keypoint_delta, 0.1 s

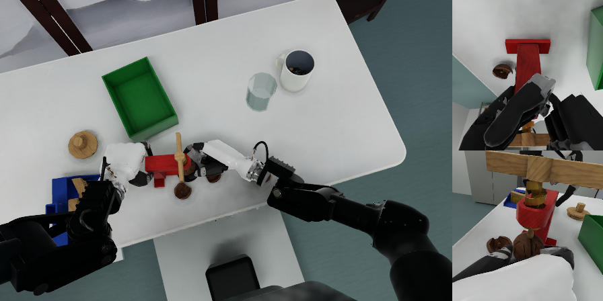R -104 763 171, -89 25 -38, -42 -11 90, 42, tips -18 134 187, -13 186 188, -25 143 149, -46 147 143, -68 151 138. L -180 714 164, 49 87 5, -9 -1 100, 36, tips 44 115 189, 44 188 193, 49 130 148, 69 135 140, 89 138 129. Camera 810, 0 96 27, 100 0 0

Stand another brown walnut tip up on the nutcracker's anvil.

R498504500493498514507502483t500500500i500500500 L500500500502500481498500519t500499500i500500500
